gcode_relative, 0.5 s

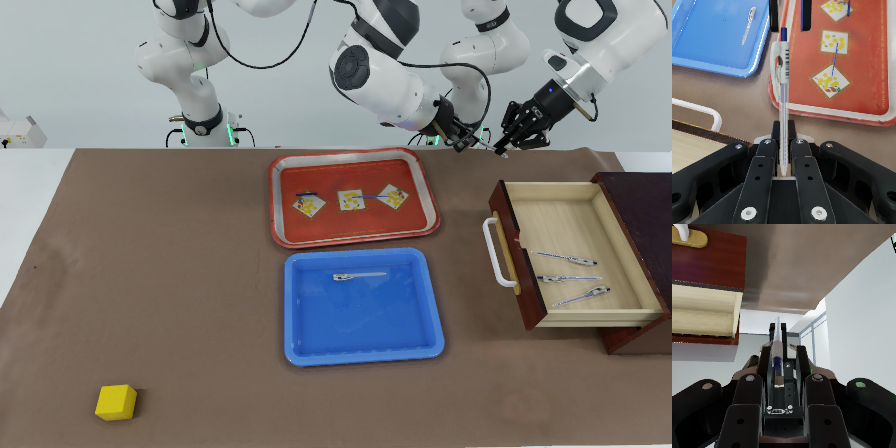R 405 264 289, -22 76 -62, -96 -27 2, 20. L 388 347 242, 16 -59 -79, -97 -26 -1, 9. Camera 1049 -38 875, -59 3 -81, 2 100 2

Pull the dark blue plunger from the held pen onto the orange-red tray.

T1 G91 G1 X0.1 Y-0.2 Z0.1 A0.0 B0.0 C-0.1 S19.9
T2 G91 G1 X0.3 Y0.0 Z-1.3 A0.0 B0.1 C-0.1 S0.4
